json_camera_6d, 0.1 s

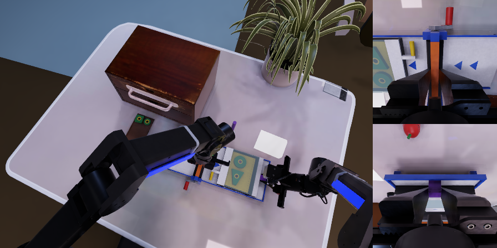R 281 198 733, -61 10 79, -32 87 -36, 20. L 53 134 712, 3 39 92, -95 -29 15, 13. Camera 803, -2 -39 -92
{"right": {"position": [0.281, 0.198, 0.733], "rotation": [0.722, 0.475, 0.503, -0.324, 0.874, -0.361], "gripper": 0.020}, "left": {"position": [0.053, 0.134, 0.712], "rotation": [-0.322, 0.876, -0.359, -0.946, -0.288, 0.147], "gripper": 0.013}}

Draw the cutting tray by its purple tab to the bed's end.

{"right": {"position": [0.288, 0.202, 0.734], "rotation": [0.734, 0.482, 0.479, -0.331, 0.869, -0.368], "gripper": 0.000}, "left": {"position": [0.039, 0.150, 0.727], "rotation": [-0.331, 0.853, -0.404, -0.943, -0.311, 0.116], "gripper": 0.000}}
